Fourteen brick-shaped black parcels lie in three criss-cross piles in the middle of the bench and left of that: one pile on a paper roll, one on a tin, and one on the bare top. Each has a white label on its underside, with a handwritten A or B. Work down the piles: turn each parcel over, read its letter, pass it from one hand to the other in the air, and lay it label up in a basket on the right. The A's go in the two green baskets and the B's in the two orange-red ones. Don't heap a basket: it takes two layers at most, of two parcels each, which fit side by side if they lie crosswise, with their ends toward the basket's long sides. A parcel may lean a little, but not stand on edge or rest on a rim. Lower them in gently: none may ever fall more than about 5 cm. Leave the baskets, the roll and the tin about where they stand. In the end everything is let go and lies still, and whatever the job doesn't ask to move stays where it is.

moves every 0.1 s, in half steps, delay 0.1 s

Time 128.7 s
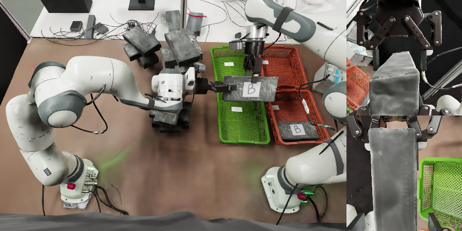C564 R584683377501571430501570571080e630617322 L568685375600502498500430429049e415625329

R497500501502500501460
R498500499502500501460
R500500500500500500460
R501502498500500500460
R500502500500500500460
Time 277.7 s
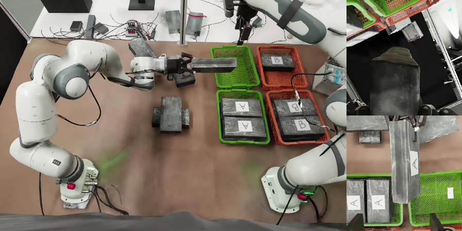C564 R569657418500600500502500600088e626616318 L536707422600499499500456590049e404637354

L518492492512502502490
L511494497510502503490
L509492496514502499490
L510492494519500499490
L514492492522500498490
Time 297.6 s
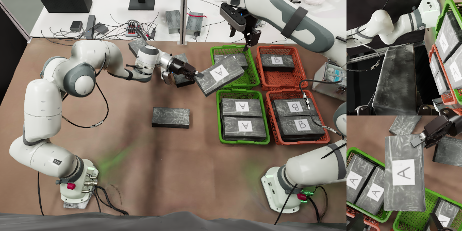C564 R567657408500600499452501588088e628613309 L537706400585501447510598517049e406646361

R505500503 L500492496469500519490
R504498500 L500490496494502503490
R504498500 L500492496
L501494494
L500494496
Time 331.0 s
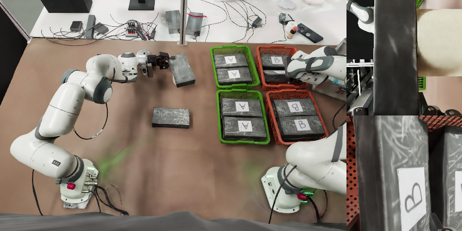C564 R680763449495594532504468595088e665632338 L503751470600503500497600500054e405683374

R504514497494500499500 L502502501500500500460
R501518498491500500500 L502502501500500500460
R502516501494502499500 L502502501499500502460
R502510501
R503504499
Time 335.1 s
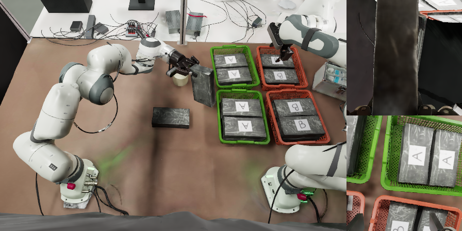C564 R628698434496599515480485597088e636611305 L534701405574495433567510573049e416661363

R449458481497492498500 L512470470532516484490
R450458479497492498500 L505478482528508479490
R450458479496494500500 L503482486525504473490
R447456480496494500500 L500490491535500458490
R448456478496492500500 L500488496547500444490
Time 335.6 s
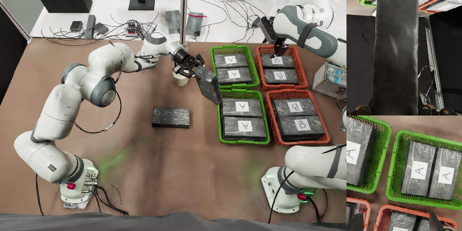C564 R614687429497599512473488596088e634610302 L537697398568502427571474566049e419660361

R448458478494492499500 L499488502559500432490
R448458478494494499500 L496492503568502424490
R450458479496494500500 L496494503571502423490
R450458479497492498500 L497492501572502421490
R451458477497492498500 L498492499558502434490
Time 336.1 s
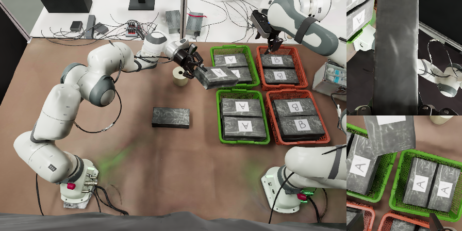C564 R601675424497600508467491594088e632610302 L537696398569502428530408526049e418660361

R449458476495494497500 L498492499546502446490
R451458477494494499500 L497492501523500472490
R452460480494492499500 L496490503505500491490
R450458479496492500500 L497490501e489500508
R449458476497494498500 L498488499
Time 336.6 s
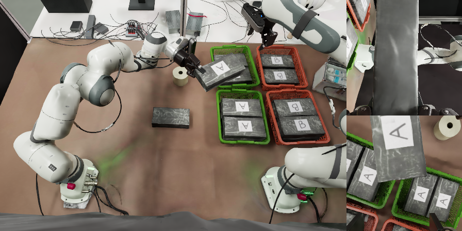C564 R588664418498600505461495592088e631611304 L537697398569502428502400499049e418660361

R450456474497494498500 L499490502
R450458474495492497500 L497490501
R455462477494492499500 L500492500
R471476486 L500496500
R478480490 L499496502
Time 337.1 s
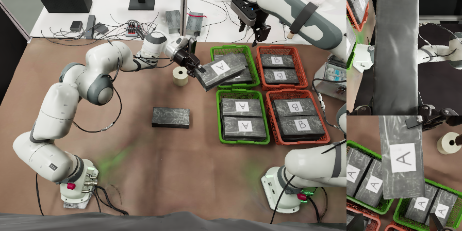C564 R576654412499600502456498590088e630612308 L537696398569501427501400499049e417659362

R477482487498496499500
R474480485
R481484489497496498500
R486488492
R486490492
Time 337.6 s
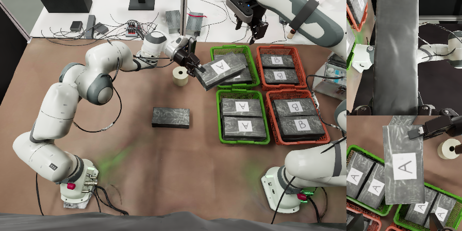C564 R571649410500600501454500589088e629613311 L537695398569501427500400500049e417659362

R488490493
R489492491
R488492493498496499500
R490492494
R493494496
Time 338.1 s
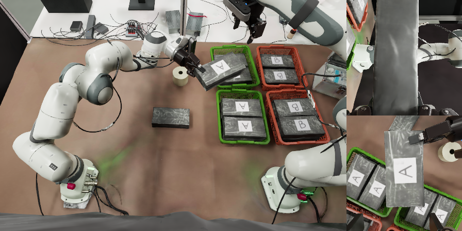C564 R568647409501600500453500588088e628614313 L537695398569501427500400500049e417660362

hold
hold
hold
L501498503493498496490
L503496504488496493490
L505492507479494484490
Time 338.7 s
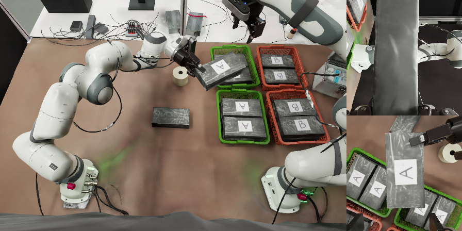C564 R568646408501600500453501588088e628614314 L537695399569498428499400502049e416660362

L504488509475492479490
R500508500504496505500 L506488510472490477490
R499516502510494510500 L506490510472490480490
R500530504517490519500 L506486510472490480490
R500536504521486523500 L506486510473490478490
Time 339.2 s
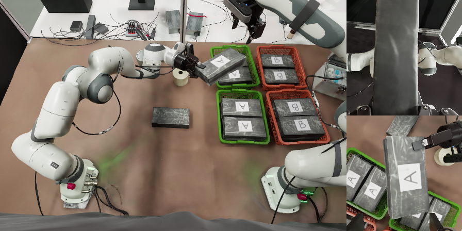C564 R567648409495600504449494586088e628613308 L539692401572470437481405525049e415666365

R502540505523486524500 L503490511473490478490
R500540504523486524500 L504490509473490478490
R497540505525486525500 L506488510472490480490
R499540506525488525500 L506488510472490480490
R500538504525488525500 L505490512472490480490
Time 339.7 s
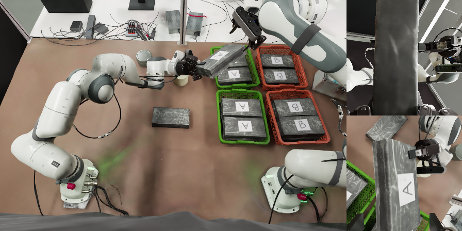C564 R566657411473594522442466574088e627610285 L540689404568443455462419544049e415672367

R498536503522486526500 L503490511473490478490
R494542510521488523500 L503490511473490478490
R489550515519490520500 L506492510472492480490
R480546516512494511500 L503496506484494488490
R483536514503498506500 L500500500495498497490
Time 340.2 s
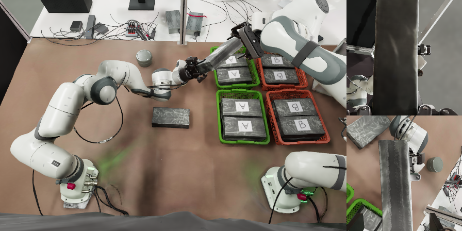C564 R564669414453582534443443560088e628610277 L541687407559423476445440558049e416678368

R485524515
R492512509
R492510507 L504504493
R492510507 L503502495
R492516509
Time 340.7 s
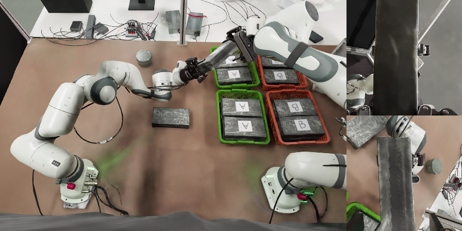C564 R561674416452581533443442559088e629610281 L541687407558422477444441558049e416679368

R495514509
R496510507
R495510504
R494512506
R499508506
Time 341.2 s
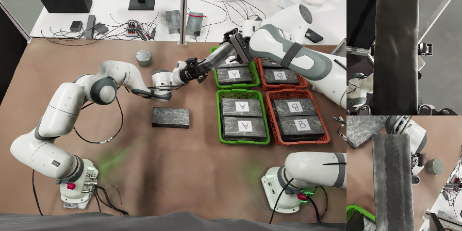C564 R559678417452581533444442559088e628610283 L541687407558422477444441558049e416678368

R501502503502502501460
R503498502500502500460
R503498499500500500460
R503500499500500500460
R503500502500502500460
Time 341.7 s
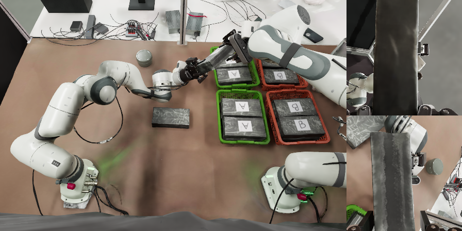C564 R558678418452581534444442559061e628610284 L541687407558422477444441558049e416678368

R503500502500502500460
R502500501500500500460
R502500501500500500460
R500498500500500500460 L500500500501500498531
R500500500 L500502500501500498531
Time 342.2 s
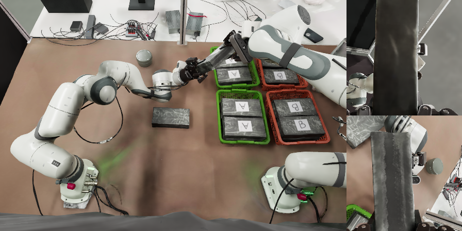C564 R558678418452581534444442559048e628610284 L541687407558422477444441558049e416679368

R500500500 L492512502500500500531
L483526506500500500523
L465542513502500501515
L455552514502500501506
R510500510 L449552506504498509509
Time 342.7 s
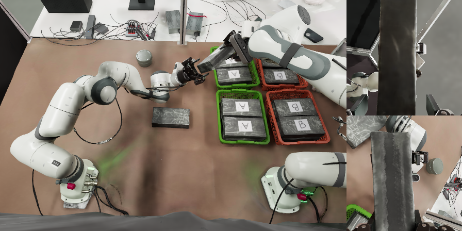C564 R558678418452581534444442559048e629610285 L537692409559423477444440558080e414679369

R521500521 L445546492508496514509
R532506541500504500490 L442534477512496523507
R537512553500506500490 L440528471513494526500
R535520561500510500490 L442530468514492528500
R529524560498512499490 L443530466514494528500
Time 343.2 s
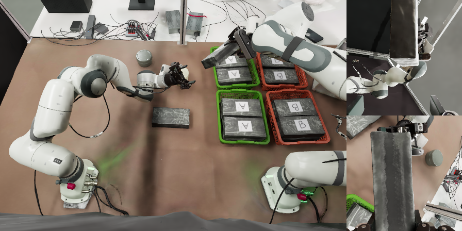C564 R566680426453581536446442561048e630610290 L522703406572436473454426549088e405667371

R525528558498512499490 L445532467514494528500
R525528558498514499490 L444532469515494527500
R525528558498514499490 L442532468515494527500
R522530558499514497490 L442530468514494528500
R522532558500514500490 L442532468514492528500
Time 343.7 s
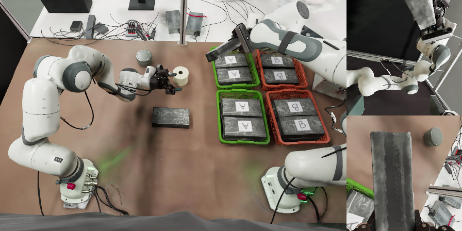C564 R573688441459582540454443568048e631611304 L508712399587460470472411536088e397647364

R525534558500514500490 L442532468514494528500e468436459
R524534555498514499490 L444534469515494527500e471442458
R524534555498516499490 L442532472515494527500
R524536555498516499490 L442530468514494528500
R525538553498516499490 L443532466514494528500
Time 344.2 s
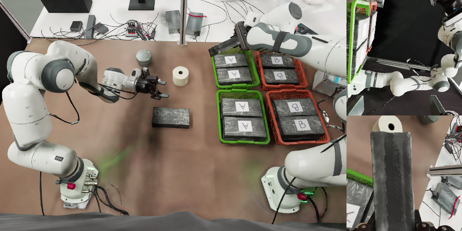C564 R580697456465582544463444574048e634615317 L493720392595487473493403522088e391631353

R524538552498516499490 L442532468514494528500
R524538552501516498490 L442534468514494528500
R524542550499516497490 L443534470514494528500
R524542550498518499490 L444532469515494527500
R524542550498518499490 L442532468515494527500
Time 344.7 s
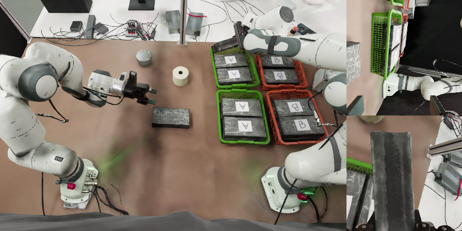C564 R587708468473584548474446580048e634621329 L478729385597515479518402510088e386619338

R525542549500518500490 L441532469514494528500
R514526528500512500490 L465518480508498518500
R514522524500510500490 L473516483507498516500
R515522522498512499490 L469524485507498516500
R519532527499514497490 L461524480508496518500
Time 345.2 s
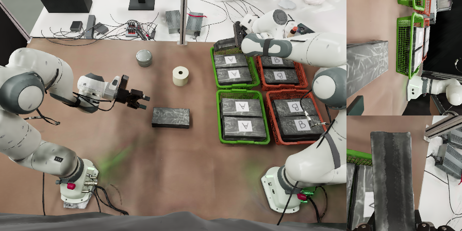C564 R592717477479584550484446583048e633626337 L467735380593535486536407501088e383613326

R510520519498508499490 L478506486504498509500
R505508512500506500490 L484510491504500509500
R510508510500508500490 L484514491504500509500
R511516513500508500490 L481512489506498510500
R505516512 L485506489505498507500
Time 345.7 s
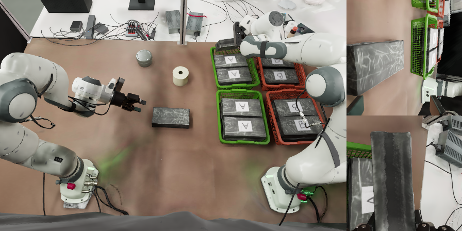C564 R595722481484584551490447584048e631629341 L461738377589545490545411498088e382611319

R505508512500504500490 L488508493503498506500
R509506509498506499490 L490510494502500505500
R507510508498506499490 L488508493503500506500
R506512510500506500490 L488506493503500506500
R505506507 L492504493
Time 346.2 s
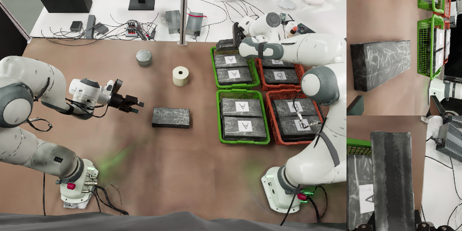C564 R596725483487585551494448585048e630632343 L457740376587549492549413496088e381610315

R503502504 L497504496
hold
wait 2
R501512498504500500490
R501526498509500500490
R502552497518500501490
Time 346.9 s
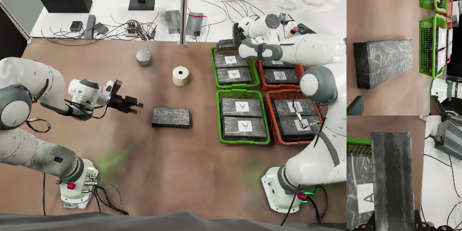C564 R597727484487584553495446584048e629633344 L457740375586550492550414495088e381609314

R502566497524502502490
R503570495526502503490
R503566495522502501490
R503548499513502501490
R500536500507500499490
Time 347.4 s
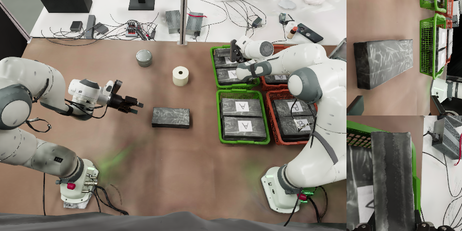C564 R597743482487572568496431572048e625639349 L457740375586550492550414495088e381609314

R499520497503500499517
R499516493498500499517
R498524492498500499535
R500526500500500500528
R502528501500500500525
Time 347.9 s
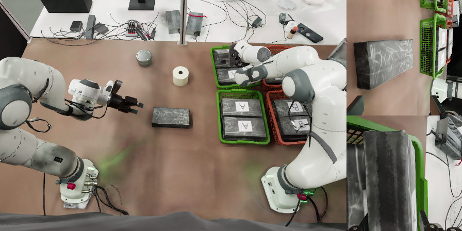C564 R597748482487571569496430571068e622642351 L457740375586550492550414495088e381610314

R503528499500502500516
R501520498500502500507
R501512498
R500512500
R503512502
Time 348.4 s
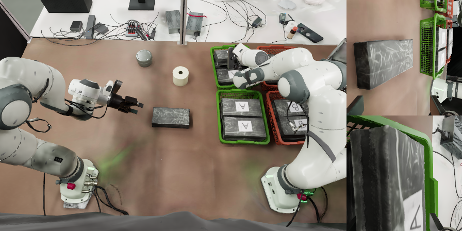C564 R597753481487571569496430571088e620645353 L457740375586550492550414495088e381610314

R502518501
R502516501
R502512501
R502506501
R501504503
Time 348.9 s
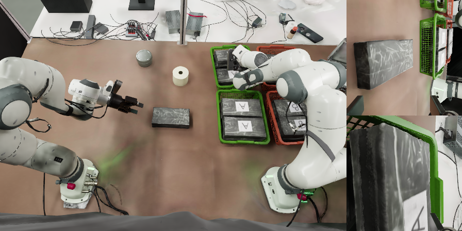C564 R597756481487571569496430571088e620647354 L457740375586550492550414495088e381610314

hold
hold
hold
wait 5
R502498485
R502496471
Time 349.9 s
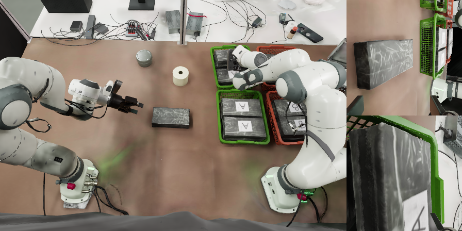C564 R597757481487571569496430571088e620646353 L457740375586550492550414495088e381610314

R503474458
R501452457
R501434469
R501434478
R494438478495500502500
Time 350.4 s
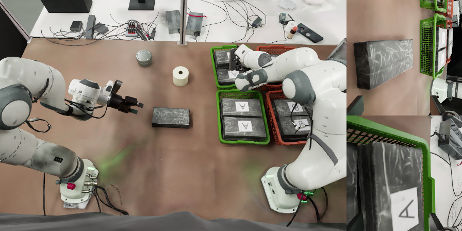C564 R597746474487570570496429571088e620637346 L457740375586550492550414495088e381610314

R486444467492500502500
R472460448489498503500
R467474440489498503500
R461490435486500504500
R462492437486500504500
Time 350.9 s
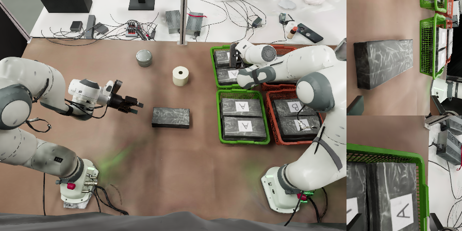C564 R591735464485575564497435576088e623627335 L457740375586550492550414495088e381610314

R463494436485500503500
R463496436485500506500
R463498436484500505500
R462498437486500504500
R464498438486500504500
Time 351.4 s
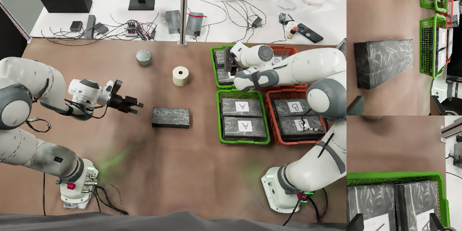C564 R581734449482582554500445583088e623620326 L457740375586550492550414495088e381610314

R461500435486500504500
R463502436485500503500
R462498437485500503500
R460500436485500506500
R463500436485500506500
